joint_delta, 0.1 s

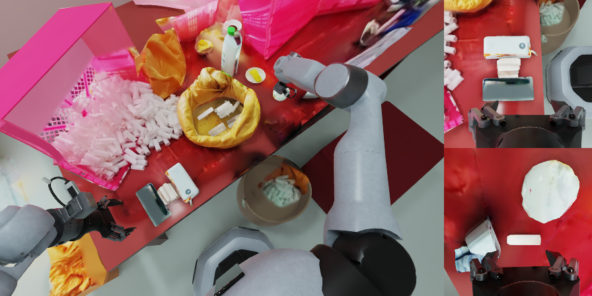R joints -147 -46 50 46 11 -6 -44, 523 -758 52, 9 -64 -76, 99 15 -1, 80. L joints 99 47 -53 -112 -67 20 41, 396 161 211, 0 -31 -95, -100 -1 0, 89. Camera 173 -32 907, 31 -23 -92, -59 -81 0

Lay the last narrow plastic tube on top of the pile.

R450486515446518516506501 L500500500500500500500501
